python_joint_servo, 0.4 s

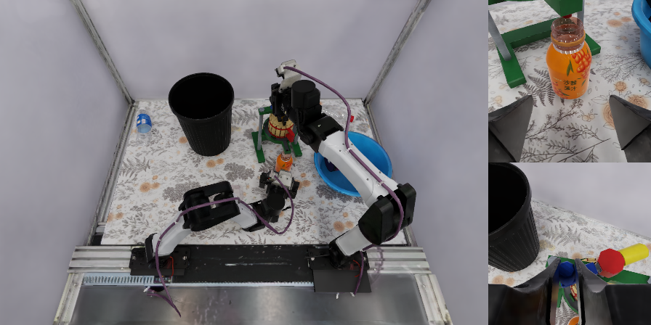R joints 29 88 85 -10 6 1, 432 -80 349, 90 38 -23, 39 -92 1, 18. L joints -72 130 60 65 -55 -3, 292 -123 75, 96 -29 -4, -29 -96 -2, 86. Camera -177 8 961, 51 1 -86, 1 -100 -1
right.servo_j([0.511, 1.537, 1.482, -0.182, 0.109, 0.019])
right.gripper.move(0.018)
left.servo_j([-1.249, 2.265, 1.043, 1.131, -0.952, -0.053])
left.gripper.move(0.086)

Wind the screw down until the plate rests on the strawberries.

right.servo_j([0.430, 1.765, 1.707, -0.175, 0.054, 0.014])
right.gripper.move(0.000)
